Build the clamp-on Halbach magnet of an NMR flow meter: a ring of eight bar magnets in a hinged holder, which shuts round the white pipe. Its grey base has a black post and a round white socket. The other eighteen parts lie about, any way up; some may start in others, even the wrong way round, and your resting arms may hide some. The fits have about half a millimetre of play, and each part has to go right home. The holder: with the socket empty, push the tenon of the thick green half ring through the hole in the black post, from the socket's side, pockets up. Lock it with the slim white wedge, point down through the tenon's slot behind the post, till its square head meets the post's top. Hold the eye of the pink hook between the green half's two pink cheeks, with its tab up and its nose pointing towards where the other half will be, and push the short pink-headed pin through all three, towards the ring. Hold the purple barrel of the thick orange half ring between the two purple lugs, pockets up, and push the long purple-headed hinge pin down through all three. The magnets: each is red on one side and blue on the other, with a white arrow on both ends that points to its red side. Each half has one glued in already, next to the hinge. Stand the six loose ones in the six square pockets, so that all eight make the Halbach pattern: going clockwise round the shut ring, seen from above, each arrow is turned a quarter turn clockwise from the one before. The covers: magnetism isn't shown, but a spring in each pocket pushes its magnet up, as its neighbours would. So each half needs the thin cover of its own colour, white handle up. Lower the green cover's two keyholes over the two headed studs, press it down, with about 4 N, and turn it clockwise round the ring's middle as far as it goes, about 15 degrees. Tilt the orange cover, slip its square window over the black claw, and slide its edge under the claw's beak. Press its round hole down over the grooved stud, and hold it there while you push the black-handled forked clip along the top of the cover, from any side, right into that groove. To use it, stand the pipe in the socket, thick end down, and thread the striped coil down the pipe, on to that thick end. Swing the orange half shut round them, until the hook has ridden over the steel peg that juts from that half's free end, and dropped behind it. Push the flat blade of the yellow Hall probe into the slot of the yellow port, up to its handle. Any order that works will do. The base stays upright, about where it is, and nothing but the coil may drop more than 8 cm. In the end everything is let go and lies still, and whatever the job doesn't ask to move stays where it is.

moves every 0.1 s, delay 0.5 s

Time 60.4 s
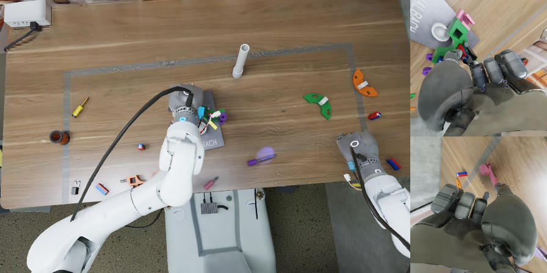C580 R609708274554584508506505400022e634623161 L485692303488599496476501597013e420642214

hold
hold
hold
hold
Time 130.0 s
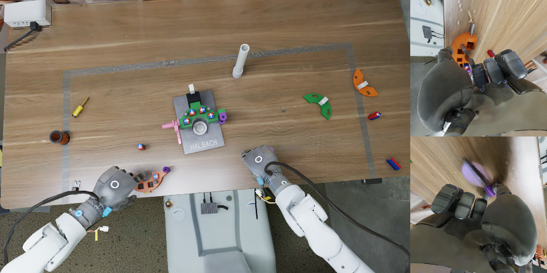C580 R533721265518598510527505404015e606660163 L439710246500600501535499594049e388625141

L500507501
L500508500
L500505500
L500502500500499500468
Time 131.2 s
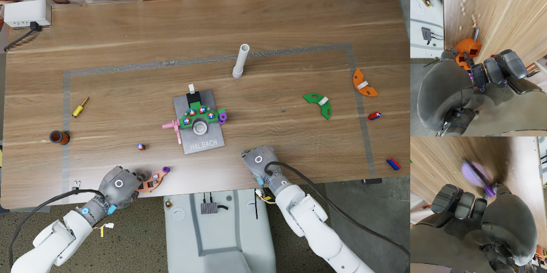C580 R533721265518598510527505404015e607660163 L439716246500600501534499594032e389628142

hold
R499488502499500502490
R497474503499501505490
R494467510500502511490
R491467516501503517490
R492471518500504518490
R493473518500504518490
R493473518500504518490
R494474517500504518490
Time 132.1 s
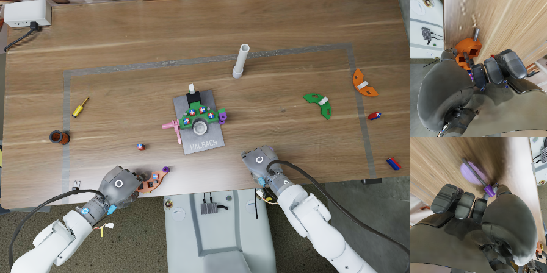C580 R531716264510599506526504403015e607659163 L439716246500600501534499594032e389628142

R494474517500505518490
R494475517499505518490
R493475516499504518490
R493475517500504518490
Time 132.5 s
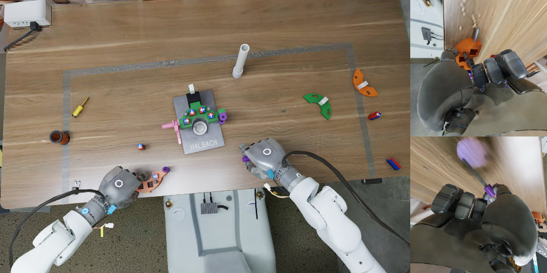C580 R527708268486599504520507402015e607660162 L439716246500600501534499594032e389628142

R493474518500504518490
R492474517500504518490
R492474517500504518490 L506488502500499500490
R492475516499504518490 L512476504500498500490
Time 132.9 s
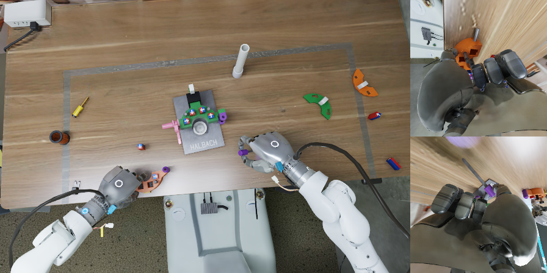C580 R522698272458591502512508401015e603661161 L439716246500600501534499594032e389628142

R494478514499504516490 L526476510502496499490
R495480513500503513490 L536483514502495499490
R495481512500503512490e495503504 L542490513501495499490
R498486509501502508490e498501504 L532492508501497498490
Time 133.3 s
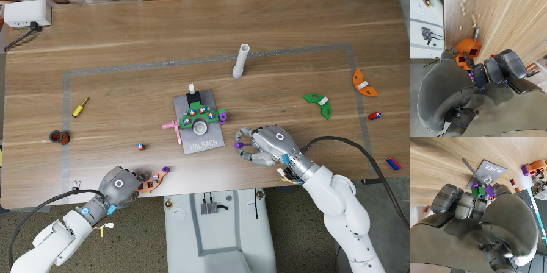C580 R517690277436577502505508400015e599664161 L439716246499600500534500594032e389628142

R496487507501502507490 L532491508502497498490
R495484509500502510490 L535492511501495499490
R493480510500503512490 L544489513501495498490
R496486508501502508490 L534490509501498498490
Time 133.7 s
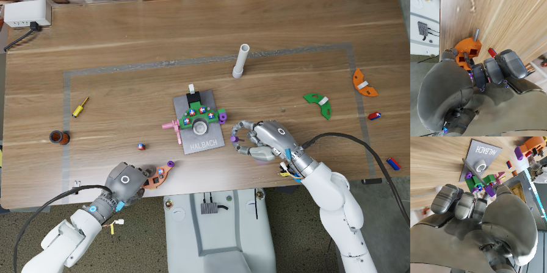C580 R515684280423564503501506400015e594666161 L447710250498600500527500596032e390630142

R496486507501502508490 L533490509501497498490
R495483509500502511490 L535491512501495499490
R493481510500502512490 L545488513502495497490
R496486508500502508490 L535490508502498497490
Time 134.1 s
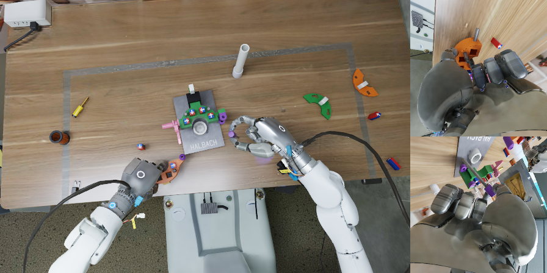C580 R513680283416554505497504400015e592667162 L457709253497600501520500598032e393637145

R497486508500502508490 L534491508501497497490
R495483509500503510490 L535491511501495499490
R494481509500503512490 L545488513501495498490
R496485506501502508490 L534490507501498497490
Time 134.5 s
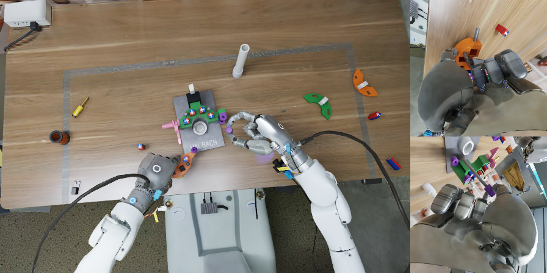C580 R510675285409540506494502400015e587669163 L470707258497600501512499599032e400648151

R499492505501501503490 L531491508501498497490
R501494504 L527493510501496499490
R501493503 L532491510501497498490
R501493503 L527493507500498498490
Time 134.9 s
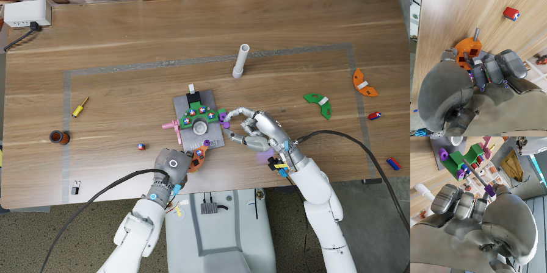C580 R508671287404528508491499400015e584670163 L481705261497600501505499600032e410657156

R501494503 L521494506500498499490
R501495502 L513494505
R502497501 L508496507
R501498501 L503497509501499499490
